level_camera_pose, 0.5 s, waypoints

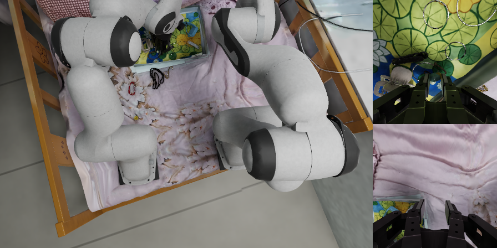R 193 940 474, 0 100 0, 10 0 -99, 34. L -126 1171 537, -24 94 -25, 72 -1 -70, 19. Camera 1214, 0 99 16, 100 0 0
R548735369500600500510500401034 L468793384476594475572499430019

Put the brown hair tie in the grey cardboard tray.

L470792387475594476571500429000
